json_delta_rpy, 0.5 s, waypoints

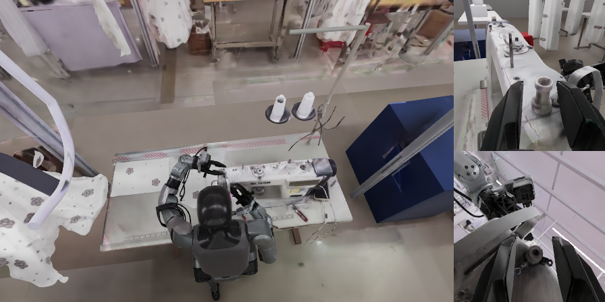R 204 -70 215, 54 60 59, 4 -72 70, 31. L 274 -25 243, -30 -95 -4, -95 30 2, 29. Camera -191 -16 1169, 52 -3 -85, -7 -100 -1

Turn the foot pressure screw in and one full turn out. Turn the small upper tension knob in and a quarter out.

{"right": {"position": {"x": 0.3, "y": -1.1, "z": -3.0}, "rotation": {"roll": -37.0, "pitch": -2.0, "yaw": 5.2}}, "left": {"position": {"x": -3.3, "y": -2.1, "z": 4.0}, "rotation": {"roll": -0.4, "pitch": -0.8, "yaw": 31.9}, "grip": 0.37}}
